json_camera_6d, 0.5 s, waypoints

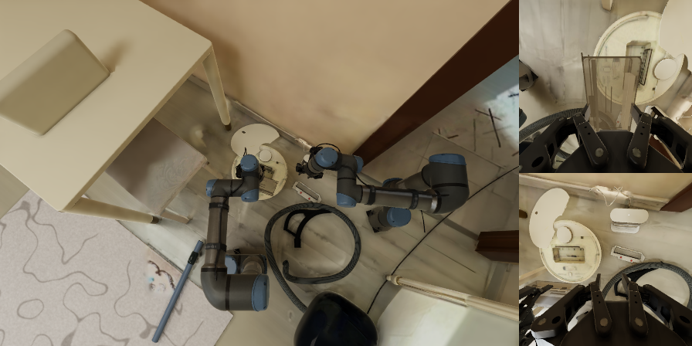R 234 9 1230, -12 24 96, 93 37 2, 45. L 3 55 1278, 15 32 94, 35 -90 26, 79. Camera 1504, -1 -28 -96
{"right": {"position": [0.234, 0.009, 1.230], "rotation": [0.350, -0.898, 0.266, 0.930, 0.368, 0.022], "gripper": 0.045}, "left": {"position": [0.003, 0.055, 1.278], "rotation": [-0.924, -0.292, 0.246, 0.352, -0.900, 0.255], "gripper": 0.079}}

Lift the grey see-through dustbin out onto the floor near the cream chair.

{"right": {"position": [0.234, 0.009, 1.230], "rotation": [0.350, -0.898, 0.266, 0.930, 0.368, 0.021], "gripper": 0.044}, "left": {"position": [-0.135, 0.157, 1.386], "rotation": [-0.911, -0.328, 0.249, 0.388, -0.886, 0.255], "gripper": 0.062}}
